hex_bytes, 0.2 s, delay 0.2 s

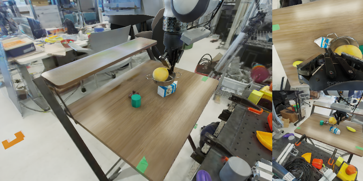R 149 297 561, 3 100 -2, -71 1 -70, 7. Camera 401, 0 58 81, 100 -1 0

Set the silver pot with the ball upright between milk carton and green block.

89B8C87FA800800800FFF
